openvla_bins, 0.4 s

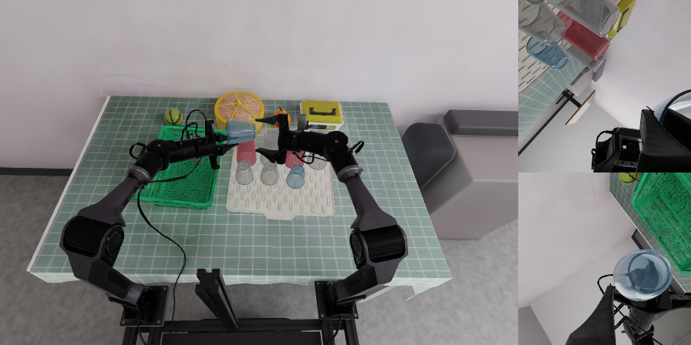R 5 -109 801, -85 -22 47, 0 91 41, 84. L -79 -98 837, 81 -24 54, -8 -95 -30, 13. Camera 926, 3 -56 -83

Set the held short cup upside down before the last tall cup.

102 120 141 129 129 126 208 128 128 128 128 128 128 0
